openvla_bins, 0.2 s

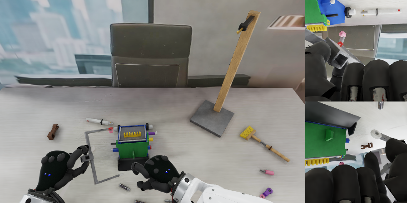R -49 244 592, -77 53 36, 31 80 -51, 19, tips -15 -134 190, -7 -157 189, -19 -117 104, -8 -115 99, 5 -116 88. L -211 181 596, 66 3 75, -30 -91 29, 17, tips -14 143 197, -11 163 190, -13 122 113, 1 121 103, 13 122 90. Camera 695, 0 -69 -73

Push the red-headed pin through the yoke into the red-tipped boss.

147 138 128 123 138 137 58 128 128 128 128 128 128 128 128 128 128 128 128 128 128 128 133 125 125 131 126 146 0 128 128 128 128 128 128 128 128 128 128 128 128 128 128 128
